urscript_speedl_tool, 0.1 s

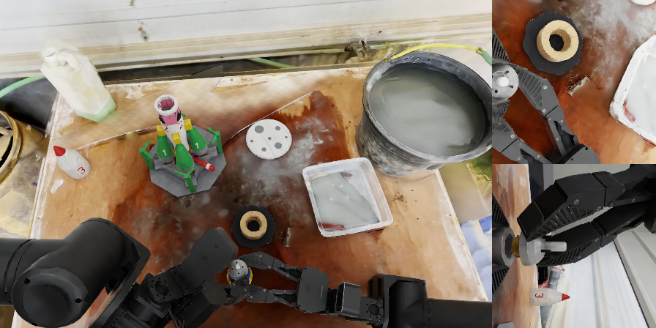R -14 679 88, -97 -2 24, 24 0 97, 35. L -22 635 83, 37 88 31, 64 1 -77, 35. Camera 761, 0 90 44, 100 0 0

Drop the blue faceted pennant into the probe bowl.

speedl(in_tool([0.000, 0.000, 0.000, 0.00, 0.00, 0.00]), a=5) # right
rq_move(255) # right
speedl(in_tool([0.005, 0.000, 0.008, 0.05, 0.03, 0.01]), a=5) # left
rq_move(255) # left
